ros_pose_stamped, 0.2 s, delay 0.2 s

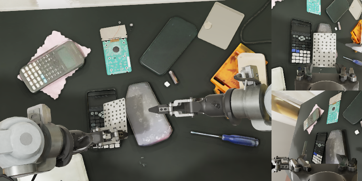R 368 -74 105, 14 81 -57, 23 -59 -78, 84. L 305 39 106, 19 -57 -80, 6 -81 59, 65. Camera 115 -1 1092, 29 -2 -96, -5 -100 0
right_pose: {position: {x: 0.3684, y: -0.0739, z: 0.1051}, orientation: {x: -0.883, y: -0.073, z: -0.115, w: 0.448}}
right_gripper: {position: 0.0837}
left_pose: {position: {x: 0.3048, y: 0.0392, z: 0.1058}, orientation: {x: 0.947, y: 0.058, z: 0.081, w: 0.305}}
left_gripper: {position: 0.0645}

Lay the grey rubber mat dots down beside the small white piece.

right_pose: {position: {x: 0.3388, y: -0.0675, z: 0.1232}, orientation: {x: -0.769, y: 0.060, z: -0.118, w: 0.626}}
left_pose: {position: {x: 0.3005, y: 0.0207, z: 0.1200}, orientation: {x: 0.843, y: 0.092, z: 0.082, w: 0.523}}
left_gripper: {position: 0.0574}
